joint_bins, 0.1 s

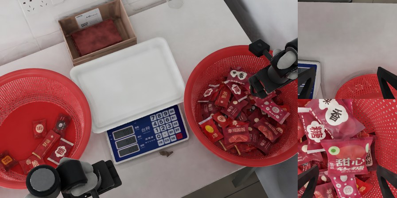R joints -68 63 -84 -80 91 48 -3, 389 -369 89, 13 8 -99, 12 -99 -7, 82. L joints -14 78 -18 -140 -30 -48 -83, 312 190 130, 1 2 -100, -2 100 2, 89. Camera 48 159 1181, 37 -17 -91, -42 -91 0

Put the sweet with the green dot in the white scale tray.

132 125 129 131 126 125 128 210 128 128 128 128 128 128 128 252
